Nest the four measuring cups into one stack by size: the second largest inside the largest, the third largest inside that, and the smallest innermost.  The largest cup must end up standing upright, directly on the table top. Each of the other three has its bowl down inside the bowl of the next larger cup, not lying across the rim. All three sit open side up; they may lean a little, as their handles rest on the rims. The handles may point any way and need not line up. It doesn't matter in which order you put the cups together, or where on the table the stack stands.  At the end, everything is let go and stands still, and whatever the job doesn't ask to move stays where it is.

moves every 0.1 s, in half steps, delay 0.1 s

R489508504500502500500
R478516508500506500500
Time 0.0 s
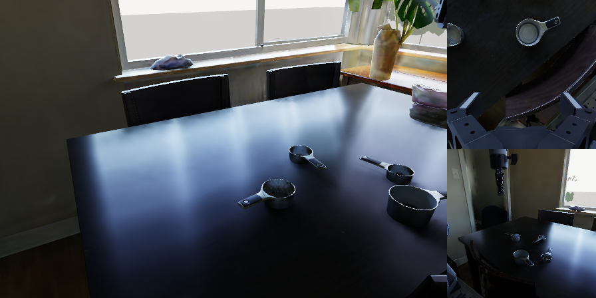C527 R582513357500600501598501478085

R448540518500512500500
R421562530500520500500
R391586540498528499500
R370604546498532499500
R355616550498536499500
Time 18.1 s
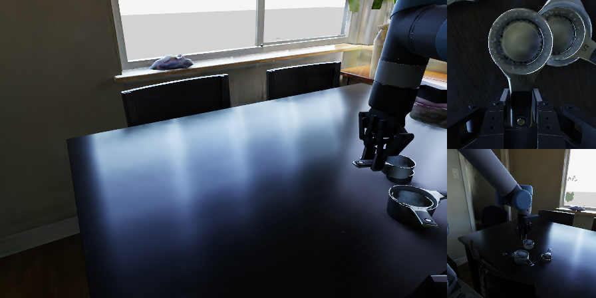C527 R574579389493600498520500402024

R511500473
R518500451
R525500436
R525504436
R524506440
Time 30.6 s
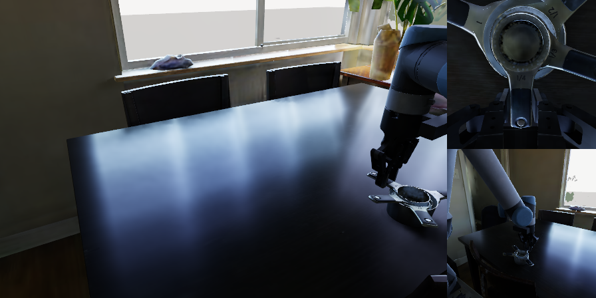C527 R586593392498600501415499447024

hold
hold
hold
hold
R502498501501500498524
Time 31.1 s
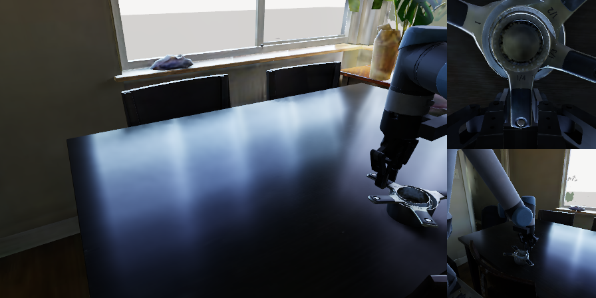C527 R585593392498600501415499447024

R502498501501500498524
R502498501500500500524
R500498500500500500524
R500484500500500500519
R500470500
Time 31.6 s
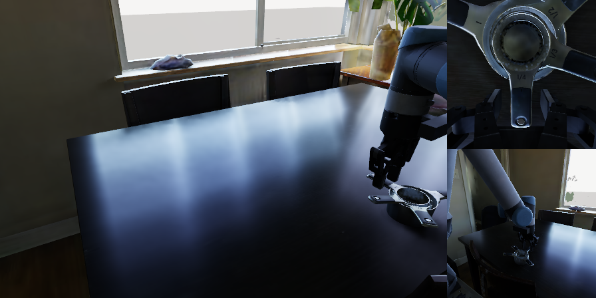C527 R586593392499600502415500447048

R500432500
R500398500498500499500
R500382500
R500376500497500498500
R500396497
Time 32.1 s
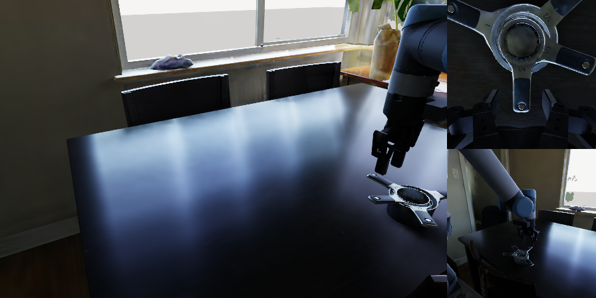C527 R586580392499600501415500447048

R500418497
R500446497
R500468497
R500482500
R500490500
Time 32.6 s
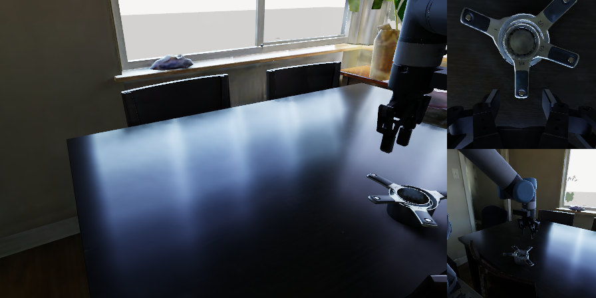C527 R586571392500600500415500447048

R500496500
hold
hold
hold
hold
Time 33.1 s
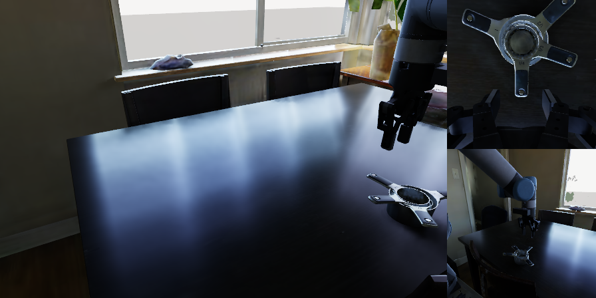C527 R586570392500600500415500447048

hold
hold
hold
hold
hold
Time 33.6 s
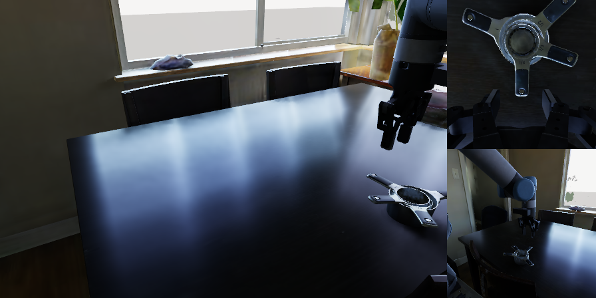C527 R586570392500600500415500447048

hold
hold
hold
hold
hold
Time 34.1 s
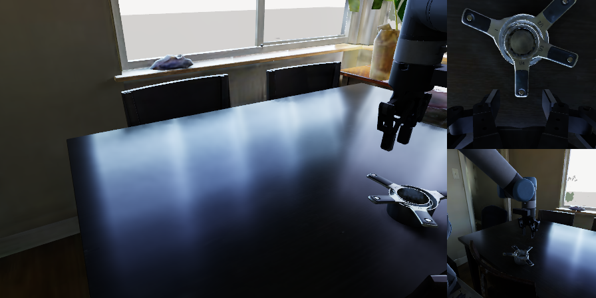C527 R586570392500600500415500447048

done
